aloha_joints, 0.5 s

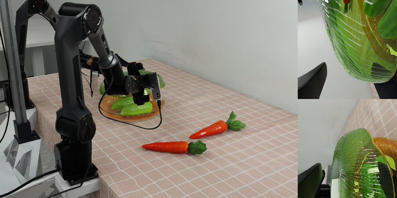R joints 22 91 -23 -21 -51 81, 334 -103 145, 76 60 -26, -1 -38 -92, 82. L joints -12 103 -32 40 -61 86, 362 80 130, 66 -72 -20, 3 30 -95, 67. Camera -303 -1120 543, 51 78 -36, 84 -54 0
[-0.210, 1.806, -0.564, 0.700, -1.073, 1.505, 0.66, 0.388, 1.589, -0.394, -0.362, -0.886, 1.419, 0.81]

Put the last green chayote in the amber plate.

[-0.245, 1.856, -0.553, 0.625, -1.078, 1.586, 0.66, 0.429, 1.628, -0.414, -0.309, -0.808, 1.312, 0.82]
